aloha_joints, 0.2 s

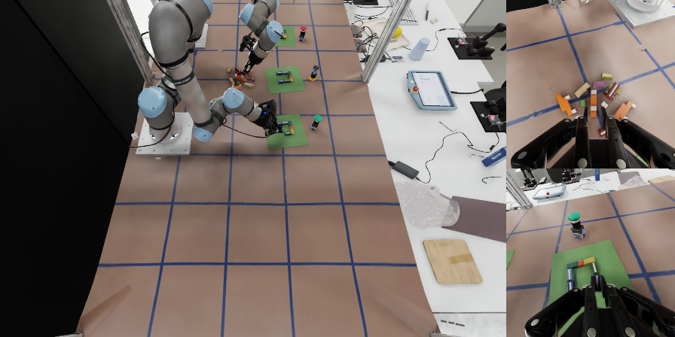R joints 64 -67 145 -206 -69 -12, 534 -376 51, 68 7 -73, -5 -99 -14, 15. L joints -120 -120 -91 -88 86 -189, 364 -13 69, -47 18 -87, 36 93 0, 27. Camera 416 -1107 1033, 0 47 -88, 100 1 0
[-2.100, -2.093, -1.582, -1.538, 1.508, -3.290, 0.31, 1.123, -1.170, 2.524, -3.600, -1.211, -0.212, 0.17]

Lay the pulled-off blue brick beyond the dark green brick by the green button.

[-2.100, -2.093, -1.582, -1.538, 1.508, -3.290, 0.31, 1.087, -1.121, 2.529, -3.664, -1.135, -0.481, 0.16]
